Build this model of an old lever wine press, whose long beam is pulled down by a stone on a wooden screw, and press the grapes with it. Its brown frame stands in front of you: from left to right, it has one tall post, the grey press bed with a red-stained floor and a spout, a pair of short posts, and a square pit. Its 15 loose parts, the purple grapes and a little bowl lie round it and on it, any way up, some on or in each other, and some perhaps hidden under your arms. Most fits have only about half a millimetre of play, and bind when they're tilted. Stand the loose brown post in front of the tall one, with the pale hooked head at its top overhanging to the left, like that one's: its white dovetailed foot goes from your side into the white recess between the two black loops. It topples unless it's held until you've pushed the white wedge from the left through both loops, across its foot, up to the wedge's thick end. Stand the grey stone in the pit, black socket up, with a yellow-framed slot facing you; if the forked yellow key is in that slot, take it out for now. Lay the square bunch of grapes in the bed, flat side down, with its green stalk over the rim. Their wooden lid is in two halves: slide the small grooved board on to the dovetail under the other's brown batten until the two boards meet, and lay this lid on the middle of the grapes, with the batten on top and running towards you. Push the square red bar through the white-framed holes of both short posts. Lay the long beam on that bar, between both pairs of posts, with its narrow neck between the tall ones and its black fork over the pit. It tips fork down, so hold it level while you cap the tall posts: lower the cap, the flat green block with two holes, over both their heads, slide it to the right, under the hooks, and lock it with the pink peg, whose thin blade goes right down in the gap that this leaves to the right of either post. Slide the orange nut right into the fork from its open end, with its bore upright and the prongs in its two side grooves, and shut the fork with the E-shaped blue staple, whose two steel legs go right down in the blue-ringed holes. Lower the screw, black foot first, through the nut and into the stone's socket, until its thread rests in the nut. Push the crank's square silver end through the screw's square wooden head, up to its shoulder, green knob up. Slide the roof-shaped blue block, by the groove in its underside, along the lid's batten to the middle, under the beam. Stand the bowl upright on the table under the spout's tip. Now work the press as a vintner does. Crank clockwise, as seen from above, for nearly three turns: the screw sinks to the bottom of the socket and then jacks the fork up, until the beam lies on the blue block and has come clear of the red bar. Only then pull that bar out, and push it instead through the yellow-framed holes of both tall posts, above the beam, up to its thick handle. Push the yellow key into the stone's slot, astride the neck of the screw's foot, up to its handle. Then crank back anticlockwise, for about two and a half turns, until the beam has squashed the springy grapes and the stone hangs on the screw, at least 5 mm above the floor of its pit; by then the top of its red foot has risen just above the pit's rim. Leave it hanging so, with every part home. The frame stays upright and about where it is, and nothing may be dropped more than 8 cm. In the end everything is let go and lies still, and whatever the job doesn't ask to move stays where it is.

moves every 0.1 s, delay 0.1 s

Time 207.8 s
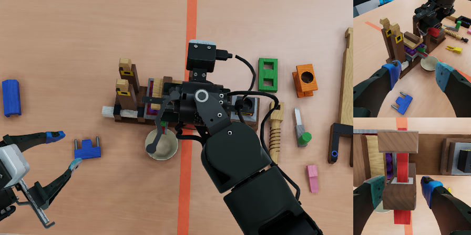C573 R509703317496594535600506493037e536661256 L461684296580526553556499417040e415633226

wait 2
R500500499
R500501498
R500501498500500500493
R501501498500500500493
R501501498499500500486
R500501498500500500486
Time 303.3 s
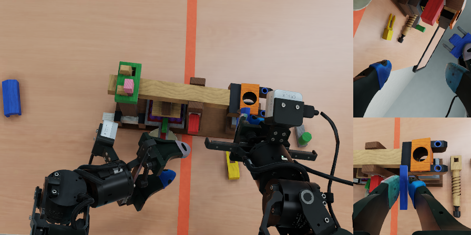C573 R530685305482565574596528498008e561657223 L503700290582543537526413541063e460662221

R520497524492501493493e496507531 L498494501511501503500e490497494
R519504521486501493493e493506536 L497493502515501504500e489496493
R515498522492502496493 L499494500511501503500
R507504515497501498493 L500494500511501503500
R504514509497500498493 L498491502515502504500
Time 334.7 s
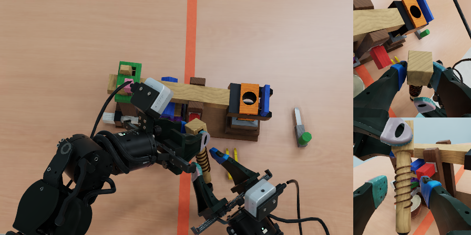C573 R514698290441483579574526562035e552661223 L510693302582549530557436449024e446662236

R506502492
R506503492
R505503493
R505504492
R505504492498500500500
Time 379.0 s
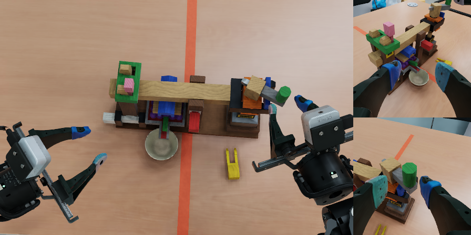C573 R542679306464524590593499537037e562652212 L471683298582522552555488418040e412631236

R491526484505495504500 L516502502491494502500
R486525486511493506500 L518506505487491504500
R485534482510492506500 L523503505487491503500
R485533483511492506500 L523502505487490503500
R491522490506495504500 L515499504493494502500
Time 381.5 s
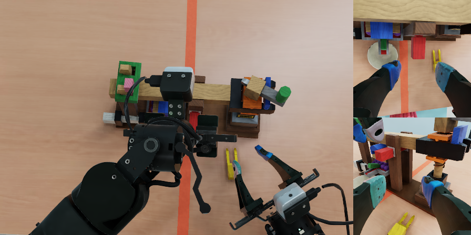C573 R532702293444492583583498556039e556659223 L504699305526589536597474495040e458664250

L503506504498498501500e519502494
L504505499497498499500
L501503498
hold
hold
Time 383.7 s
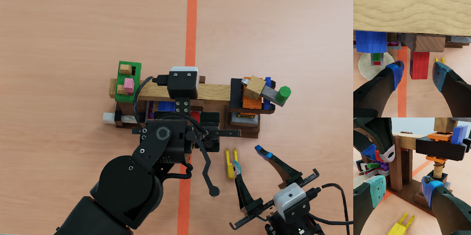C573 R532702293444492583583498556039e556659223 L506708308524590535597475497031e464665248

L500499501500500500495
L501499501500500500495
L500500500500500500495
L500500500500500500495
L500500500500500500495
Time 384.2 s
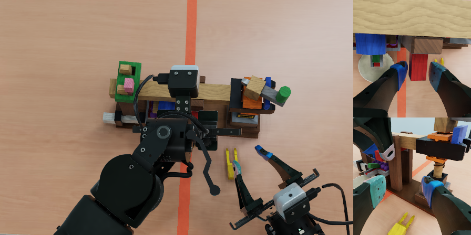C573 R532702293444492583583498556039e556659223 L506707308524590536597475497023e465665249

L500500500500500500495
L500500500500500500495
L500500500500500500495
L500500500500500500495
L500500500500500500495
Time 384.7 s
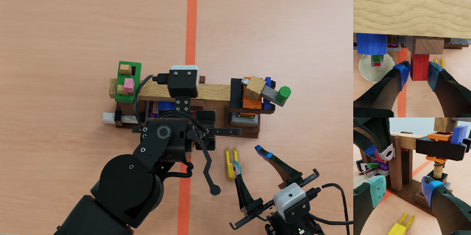C573 R532702293444492583583498556039e556659223 L506707308524590536597475498019e465665249

L500500500500500500508
hold
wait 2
L500501496
L499502494
L499501495
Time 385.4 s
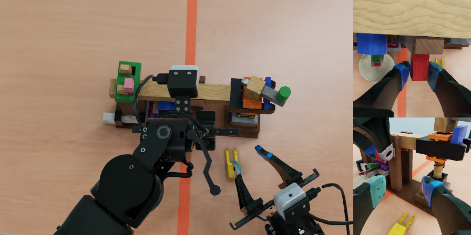C573 R532702293444492583583498556039e556659223 L506707308524590536597475498019e464665248

L500501493499501499500
L500501492
L500501491
L501501490499501499500
L501501492
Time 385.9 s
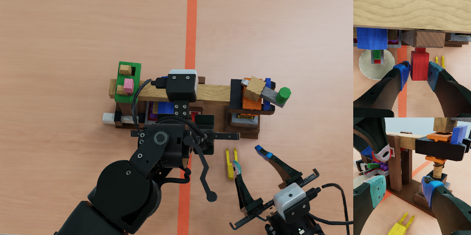C573 R532702293444492583583498556039e556659223 L506707306525590536597474497019e464665247

L501501494
L501501495
L501501495
L501501495
L502501495
L502501496
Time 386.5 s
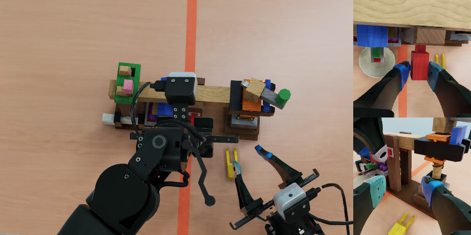C573 R532702293444492583583498556039e556659223 L505707306525590536597474497018e463665246

L501501497
L501501497
L501501497
L501501498
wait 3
L501500500
L500500498
L500500496
L500501494
L500501493
L500500495
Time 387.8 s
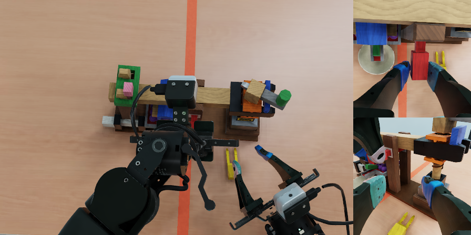C573 R532702293444492583583498556039e556659223 L506707304526590536596474497018e463665244

L500500497e503500494
Le504500496
hold
L498500502
L498500502
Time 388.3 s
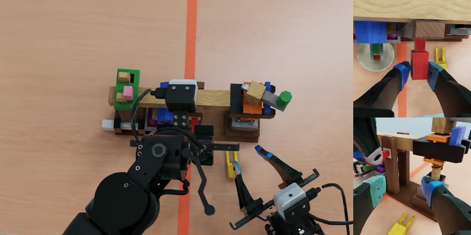C573 R532702293444492583583498556039e556659223 L506707303526590535596474496018e463665243

L499500502
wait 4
L500500499
L501500496500499501500
L502499496
L501500494
L501500493499500501500
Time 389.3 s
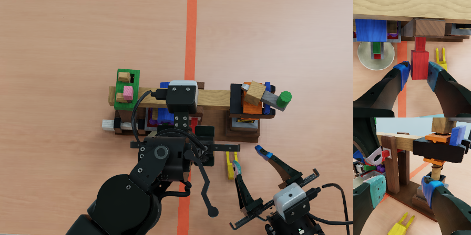C573 R532702293444492583583498556039e556659223 L506707302524590536597475497018e464665242

L501500494
L501500496
L501500497
L501500498
L501500498
L501500498
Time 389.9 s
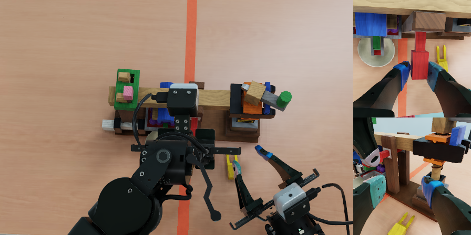C573 R532702293444492583583498556039e556659223 L506707301523591536597476498018e464665242

L501500498
L501500498
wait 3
L499501496
L498501493500500501500
L499501492
L499500492
L499500495
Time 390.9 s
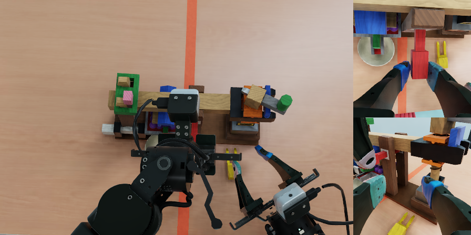C573 R532702293444492583583498556039e556659223 L506707298523591536597476497018e463665240

L499501495500501501500e506500491
L499500494e506499490
L499500497
L498500500
L498500501
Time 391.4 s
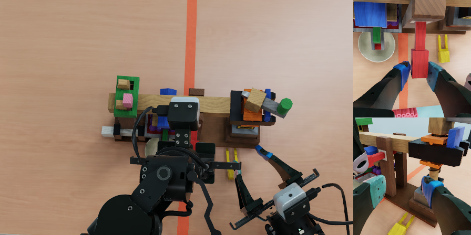C573 R532702293444492583583498556039e556659223 L505707295523591535597477496018e464665237

L498500503
L498500503
L498500503
L498500502
L499500502
L499500502
L499500502
L499499502
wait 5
R488508504496498501460
R476517507491496501460
R472518508489495502475
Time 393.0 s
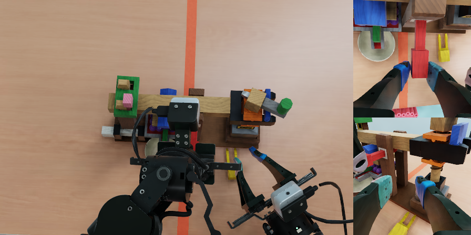C573 R529704294444494582583500556015e555660224 L505707295523591535597477496018e464665237

R473518508489495501495
R476517508490495501500
R478514507492496502500
R482512506493497501500
R489508503496498500500
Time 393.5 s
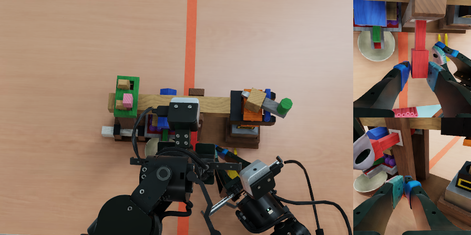C573 R518712298438506578578512561000e550663230 L505707295523591535597477496018e464665237

R492505504497498500500
R493506504496498500500
R491505505497498501500
R492505504497499501500
R494505504497499501500
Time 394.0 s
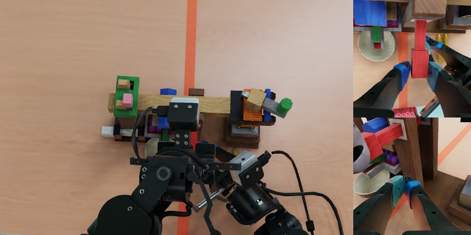C573 R514715301436510576577516562000e548663234 L505707295523591535597477496018e464665237

R494504504497498500500
R494504504497498500500
R494504503
R496503501
hold
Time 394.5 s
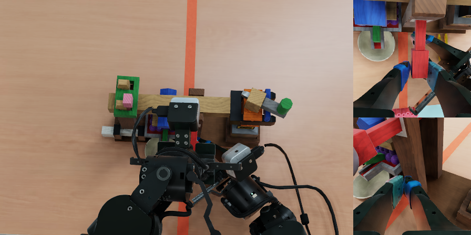C573 R512717303435513575575519563000e547664237 L505707295523591535597477496018e464665237

hold
hold
R500500503 L501500499499501503500
R501500505 L501500499499501505500
R501499506 L501500498499501505500
R500499505 L501500498499502504500
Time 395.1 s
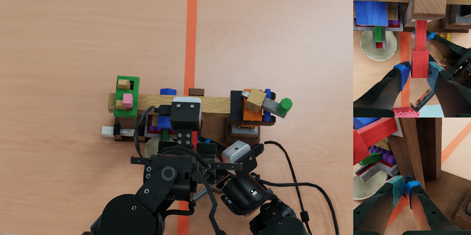C573 R512717304434513574575519563000e546664238 L505707295519592534598481496018e465665237

R500499506
R500499507500501500500 Le506500497
R500498509 Le506499496
R501497510 L502501499
R501497509
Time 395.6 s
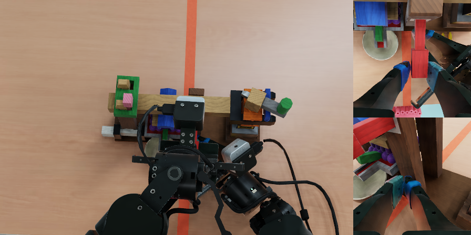C573 R511718304434514573574521564000e546664240 L505707295517593533599484495018e466665238

R502496508
R502496507
R502496507
R502496507
R502496507
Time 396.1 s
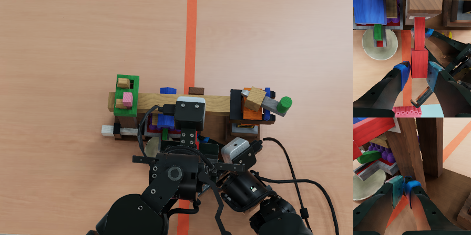C573 R511718304433514573574521564000e546664240 L505707295517593533599484495018e466665238

R502496507
R501496506
R501497504
R501497503
R501498502
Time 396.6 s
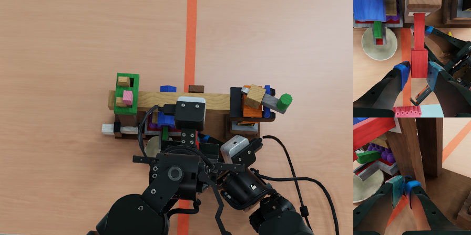C573 R512717306434515574575520563000e546664241 L505707295517593534599484495018e466665237

R501498502
R501498502
R501498501
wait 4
R499501500 L500500498
R499503500499499500500 L500500497501501500500
R498503501 L500500495
R498503502 L500501494
R498503502 L500502492
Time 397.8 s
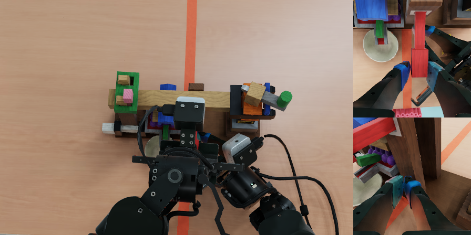C573 R512717306434513574575520563000e546664241 L505707296517592536599484495018e466665237

R498504503 L500502490
R499503502 L501502490497502500500
R499503502 L502503490496502500500
R499503501 L502503490496501500500
R499503501 L502503491496501499500
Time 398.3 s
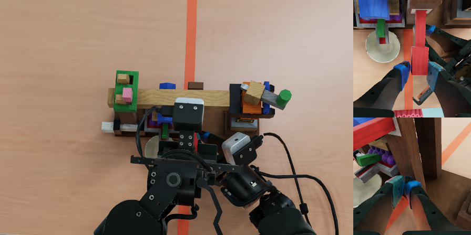C573 R512717307434513574575521563000e546664242 L504706296516591538599485494018e466665236

R500503501 L502503491496501499500
R499503500 L501502495
R499503500 L500501497
R499503499
R499503499
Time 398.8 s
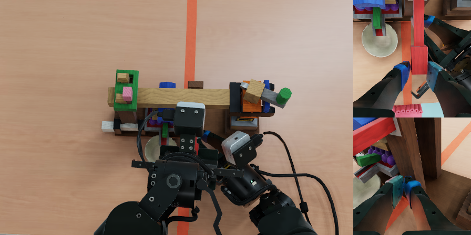C573 R512717307434513574575520563000e546664243 L505707293517592534598484494018e465665236

R499503499
R500503499
R499503499
R499503499
R500503499 L501500501500501503504
R500503498 L501499501500501507500
R500503498 L499499501500501505500
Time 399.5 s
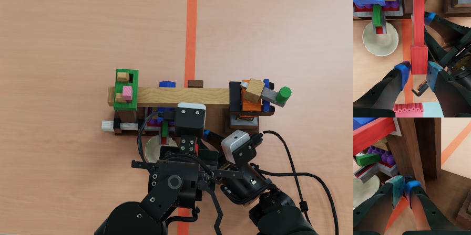C573 R512717308434513574575520563000e545664243 L505707292515593533599487493017e465665236

R499503498 L498498500500502502500
R500502498 L496497500501502501504
R500502498 L496497499501503500500e499499493
R500502497 L496496500502504499500e498499492
R499502497 L495497499501504498500
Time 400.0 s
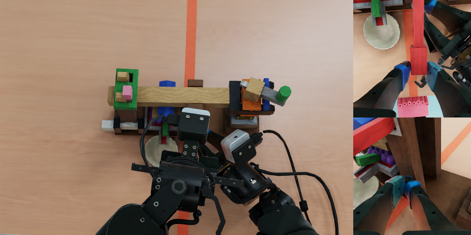C573 R512717308434514574575520563000e545664243 L504707290514595529599489488017e465665235

R499502498 L496496503502502498500
R500502498 L494497503502502499500
R499501498 L495496501502503498500
L495497501502502499500
L497497504
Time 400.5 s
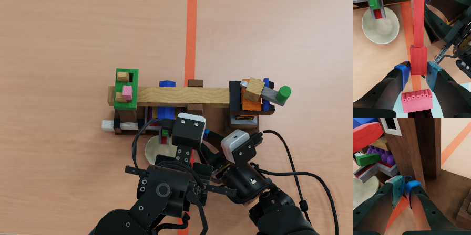C573 R512717308434514574575520563000e545664243 L502707287519595526597486482016e462665233

L498497506
L498497506
L498498506
L499498506
L499498506
L499498505
L499499504
L500499503
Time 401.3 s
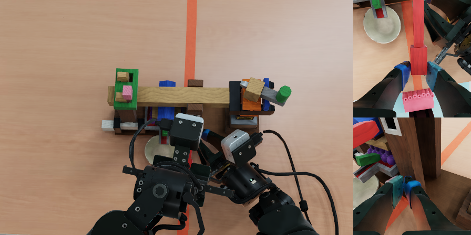C573 R512717308434514574575520563000e545664243 L502707287519594527597486482016e461665232

hold
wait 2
R501499497 L485496500502498501500
R501499495501501500500 L470492499504495503500
R502500493 L468493498504494503500
R493493492500499503500 L469494498504495502500
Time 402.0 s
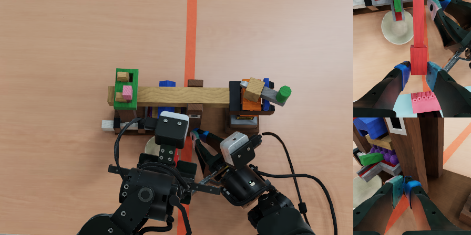C573 R511717306434513574575520563000e545664241 L493704288515593532598489486016e457664230

R484484492501498507500 L465494501505495502500
R481481491502498509500 L465496501505495503500e488492480
R478480491502497509500 L473497502504495502500e495494483
R477481491501497509500 L479499501503496501500
R479482492501497508500e503500495 L483499504503498501500
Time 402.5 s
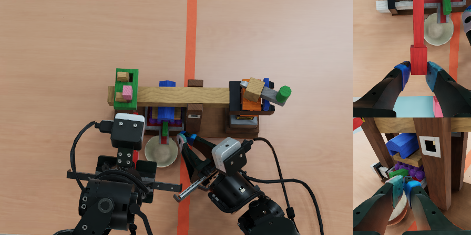C573 R503709304432502573571526566000e545664236 L479702290509590542600494493016e451661224

R486489494500498505500e506499499 L489501501
R489493494501497502500 L496500500
R491493495501498503500 Le506500496
R491492496501498503500 Le507500496
R492493496500499503500 L501501498
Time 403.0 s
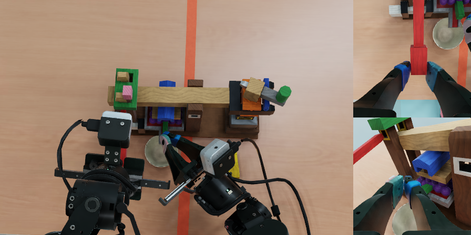C573 R497705302430496571567530568000e545664235 L476702291508590542600495493016e450660222

R493493497500499503500
R493495496500499503500e504500502
R493495496500499503500e505500503
R493496496501497501500
R496495500
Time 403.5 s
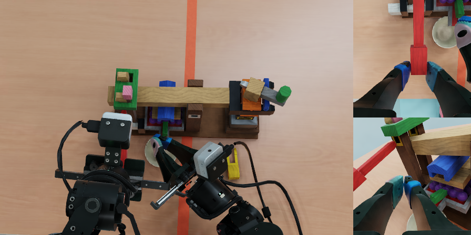C573 R494702300429494570565533569000e545664235 L476702290508590542600495493016e450660222

R499497501
hold
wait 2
L500500503500499500500
L500500506
L500500506
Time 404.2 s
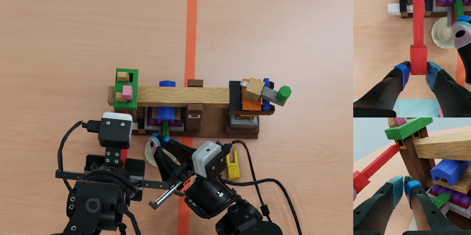C573 R493702300428493570564533569000e546664235 L476702291508590543600494494016e451661222

L500500505
L500501504
L500501504
L500500503
hold
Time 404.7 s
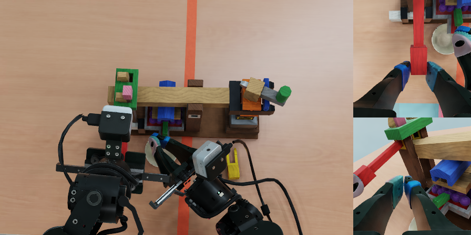C573 R494702300428493569564533569000e546664235 L476702293507590543600494495016e451661224

hold
hold
hold
hold
hold
hold
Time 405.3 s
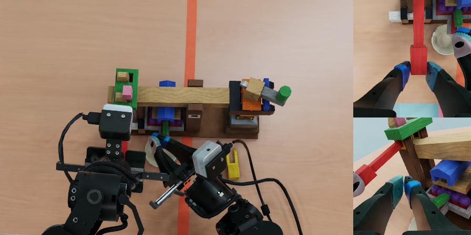C573 R494702300428493569564533569000e546664235 L476702293507590543600495495016e452662224

L500497500500500500508
L501494500501500500500
L501493500
L501492501
L500492502
L501492504
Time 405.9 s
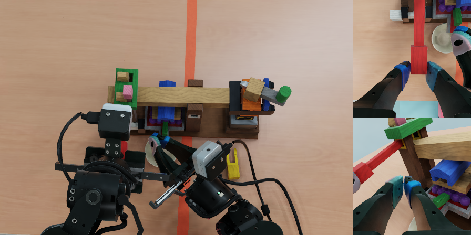C573 R494702300428493569564533569000e546664235 L476700293507591542600495495017e452662225

L500494506
L500496507
L500497506
L501498504
L501498503
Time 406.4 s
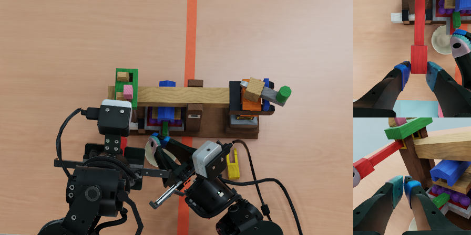C573 R494702300428493569564533569000e546664235 L476699294507591542600495495017e452662226

L501498503
L501498503
L501498503
L500498503
L501499502
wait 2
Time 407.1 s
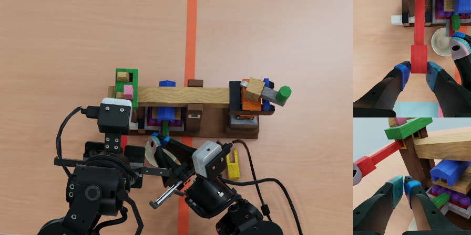C573 R494702300428493569564533569000e546664235 L476699295507590543600495495017e452662226

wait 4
L500500500498499500500
L500500502497498501500
L500500504497498500500
L499501505
L499501505
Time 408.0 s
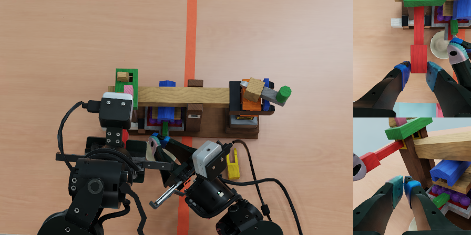C573 R494702300428493569564533569000e546664235 L476698296506591542600495496017e453663229

L499501505
L499501505
L499501504
L499502502
Le496500503
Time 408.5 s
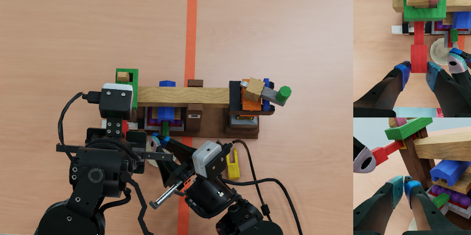C573 R494702300428493569564533569000e546664235 L476698300506591542600495496017e454664232

L499502498e495500502
L499501497
L499501497
L499502498
L499502498
L500501498
L500501498
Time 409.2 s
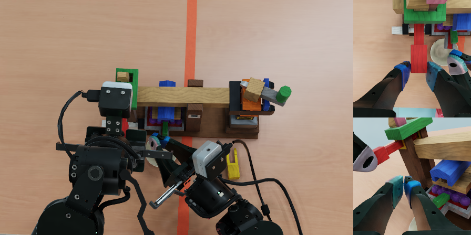C573 R494701300428493569564533569000e546664235 L476698300506591541600494497017e453664233

hold
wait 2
L501500503
L501500507501500500500
L501499506
L500499505
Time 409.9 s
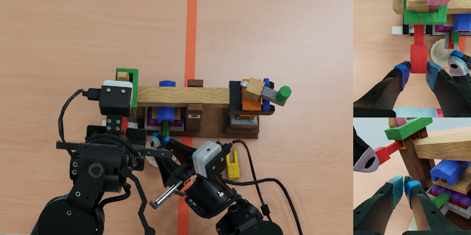C573 R494701300428493569564533569000e546664235 L476699300506591541600495497017e453664234

L500499507
L500499508502500500500
L500499508
L500499509
L501499509
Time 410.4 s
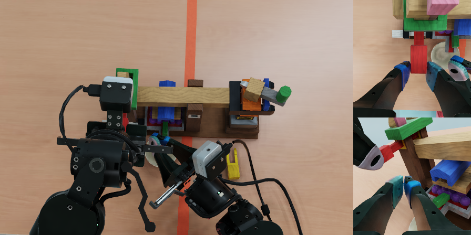C573 R494701300428493569564533569000e546664235 L476699302506591541600495497017e453664235

L501499508e497500506
L500498506e496500503
L500498505
L500498505
L500498504
